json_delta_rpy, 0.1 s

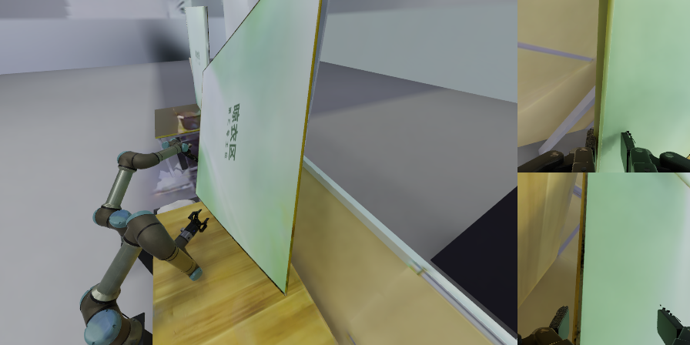R 503 157 168, 73 68 0, -33 36 87, 81. L 570 822 175, 55 -71 -44, -43 -69 58, 25. Camera 509 -753 1195, 32 71 -62, 91 -41 0

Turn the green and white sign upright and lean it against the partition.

{"right": {"position": {"x": -0.2, "y": -0.8, "z": 1.0}}, "left": {"grip": 0.00}}
